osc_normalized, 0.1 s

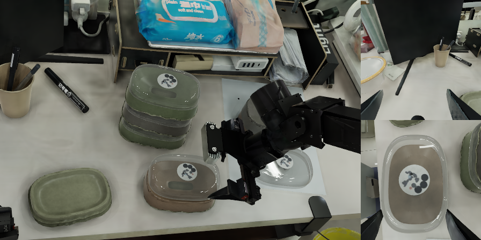R 309 -99 62, 8 52 -85, 99 -12 1, 82. L 244 328 142, 98 12 -13, 12 -99 -4, 88. Camera -105 192 772, 59 -27 -76, -17 -96 21

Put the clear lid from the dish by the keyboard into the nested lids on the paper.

[0.007, -0.074, 0.007, 0.000, 0.000, 0.000, -0.69, 0.000, 0.000, 0.000, 0.000, 0.000, 0.000, -1.00]
